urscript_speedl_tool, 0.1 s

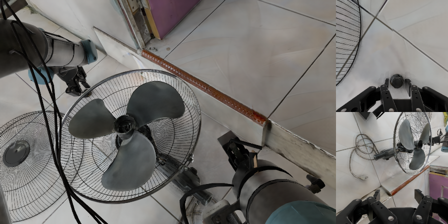R 30 503 197, -11 80 59, -43 -57 70, 83. L -541 858 714, 9 100 -1, 13 -1 99, 44. Camera 873, -18 82 54, 98 21 0

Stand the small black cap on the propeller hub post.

speedl(in_tool([0.000, 0.000, 0.000, 0.00, 0.00, 0.00]), a=5) # right
rq_move(12) # right
speedl(in_tool([0.000, 0.000, 0.000, 0.00, 0.00, 0.00]), a=5) # left
rq_move(138) # left
